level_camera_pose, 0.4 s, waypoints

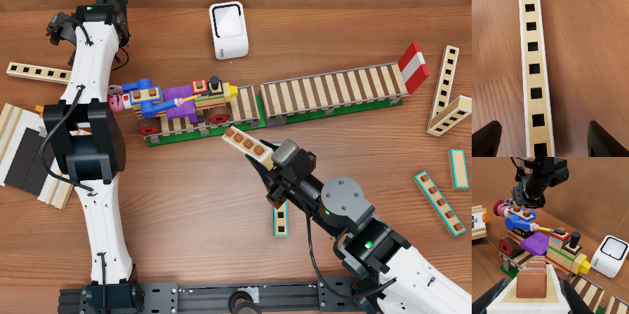R 44 650 223, -71 15 69, 68 -11 73, 31. L -348 800 501, -63 76 17, 26 0 97, 57. Camera 910, 1 95 31, 100 -1 0
R511662306429515569568489573031 L413700375437576517526500597057

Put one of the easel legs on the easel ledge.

R511662306430515570569489571000 L405708375432572513519500598057
